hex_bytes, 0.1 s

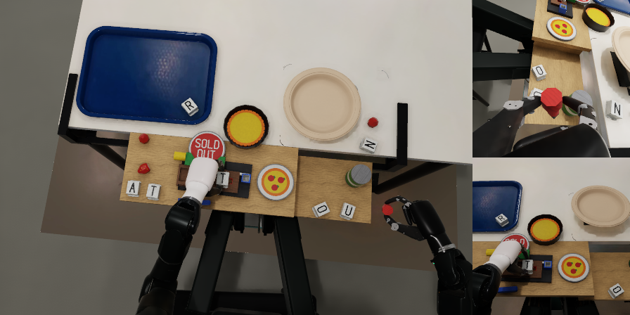R 394 1114 108, -69 68 24, 8 -27 96, 25, tips 0 101 182, 1 141 180, -8 100 123, -30 101 120, -51 110 120. L -46 1190 203, 49 87 3, 6 -7 100, 40, tips 12 104 185, 12 158 185, 14 106 127, 37 110 123, 59 116 121. Camera 1233, 0 98 22, 100 0 0

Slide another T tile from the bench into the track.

800800800800800800DE18008008008008008008008008008008008008008008007C68017E4819863819691800800800800800800800800800800800800800800800
